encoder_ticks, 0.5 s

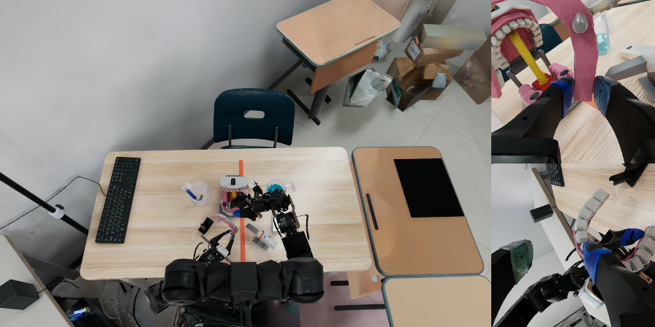R joints 22 11 -18 88 78 -33 -79, 280 41 232, 2 86 -51, -18 -49 -85, 42. L joints 4 -30 56 65 -8 22 -48, 229 43 111, 78 -63 -1, -58 -71 -40, 18. Camera -113 7 1295, 49 -2 -87, -2 -100 1
2303,2170,1843,3054,2935,1676,1146,42,2092,1702,2683,2790,1960,2297,1502,18

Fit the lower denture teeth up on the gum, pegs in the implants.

2303,2170,1843,3054,2935,1676,1146,43,2056,1805,2646,2680,1918,2297,1362,0
